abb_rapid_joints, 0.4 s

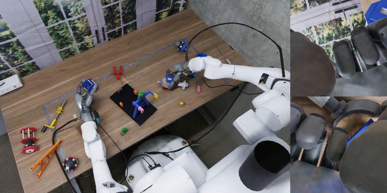R joints -40 -63 -36 -124 0 -52 30, 481 -209 46, -23 34 -91, -80 46 37, 78, tips -69 -111 238, -70 -206 237, -24 -130 145, -1 -129 144, 15 -132 138. L joints 48 31 22 -73 -39 -17 -2, 649 193 151, 38 -91 16, 84 27 -47, 94, tips -70 115 220, -75 229 218, -26 152 124, -7 162 127, 13 158 114. Camera -15 290 1093, 42 -27 -87, -54 -84 0
T_ROB_R: MoveAbsJ [-39.9,-63.4,-36.1,-124.4,-0.2,-52.3,29.5], vmax, fine, tool0;
T_ROB_R: g_MoveTo 77.9;
T_ROB_R: Set_thumb [-69.4,-110.8,237.8];
T_ROB_R: Set_index [-70.1,-205.9,236.9];
T_ROB_R: Set_middle [-24.3,-130.2,144.8];
T_ROB_R: Set_ring [-1.3,-129.1,144.4];
T_ROB_R: Set_little [15.1,-131.5,138.4];
T_ROB_L: MoveAbsJ [47.8,30.8,22.1,-72.9,-38.9,-16.7,-1.8], vmax, fine, tool0;
T_ROB_L: g_MoveTo 94.0;
T_ROB_L: Set_thumb [-69.9,114.8,220.1];
T_ROB_L: Set_index [-75.2,229.4,217.6];
T_ROB_L: Set_middle [-25.7,152.1,124.4];
T_ROB_L: Set_ring [-7.4,162.0,127.1];
T_ROB_L: Set_little [13.5,157.7,113.7];

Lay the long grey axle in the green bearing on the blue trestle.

T_ROB_R: MoveAbsJ [-39.6,-63.3,-36.4,-124.0,-0.2,-52.2,29.9], vmax, fine, tool0;
T_ROB_R: g_MoveTo 35.5;
